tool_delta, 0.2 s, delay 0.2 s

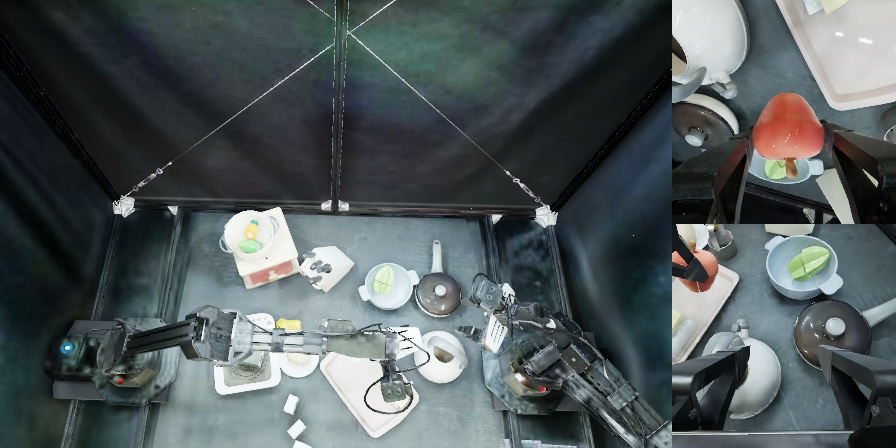R 305 1111 314, -66 70 27, 44 6 90, 59. L 140 1132 263, 21 95 24, -95 25 -16, 49. Camera 1247, 1 90 44, 100 -2 0

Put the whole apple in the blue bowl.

R500500500 L430476509508478528457
